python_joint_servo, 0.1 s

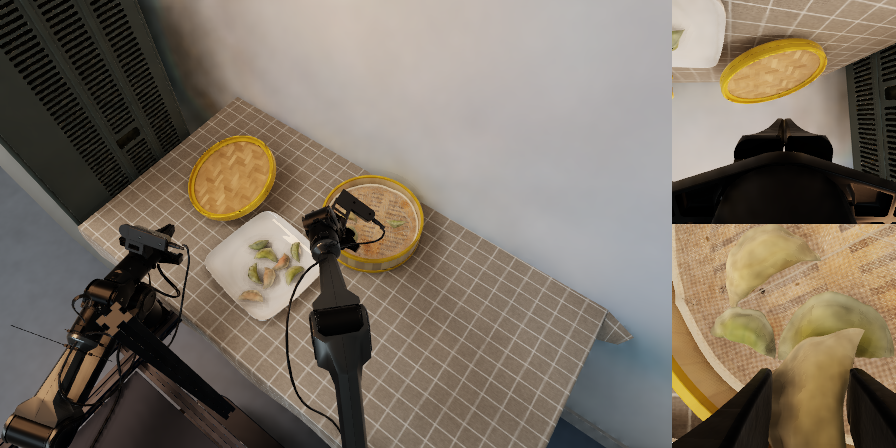R joints 43 136 -112 -19 50 58, 431 55 72, 43 9 -90, -4 -99 -12, 31. L joints 21 -1 2 -4 24 6, 163 352 160, 88 31 -35, -30 95 8, 0. Camera -40 -284 1061, 42 31 -85, 59 -81 0
right.servo_j([0.756, 2.380, -1.956, -0.329, 0.872, 1.017])
right.gripper.move(0.031)
left.servo_j([0.370, -0.011, 0.029, -0.071, 0.413, 0.103])
left.gripper.move(0.000)

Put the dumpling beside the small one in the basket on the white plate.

right.servo_j([0.756, 2.353, -1.950, -0.324, 0.874, 1.015])
right.gripper.move(0.027)
